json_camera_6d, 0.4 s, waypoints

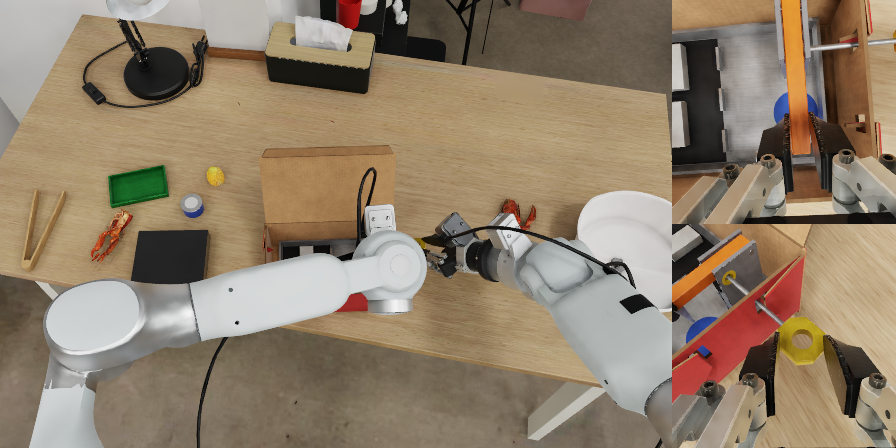R 152 40 1087, -51 -9 85, 69 -63 35, 31. L 65 84 1063, -1 13 99, 100 -3 2, 12. Camera 1049, 0 -48 -88
{"right": {"position": [0.152, 0.040, 1.087], "rotation": [-0.507, -0.773, -0.383, 0.692, -0.629, 0.354], "gripper": 0.031}, "left": {"position": [0.065, 0.084, 1.063], "rotation": [-0.033, -0.992, 0.125, 0.999, -0.031, 0.017], "gripper": 0.012}}

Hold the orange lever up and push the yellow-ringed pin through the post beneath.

{"right": {"position": [0.140, 0.040, 1.085], "rotation": [-0.510, -0.767, -0.391, 0.685, -0.636, 0.354], "gripper": 0.000}, "left": {"position": [0.065, 0.085, 1.063], "rotation": [-0.036, -0.991, 0.125, 0.999, -0.034, 0.017], "gripper": 0.000}}
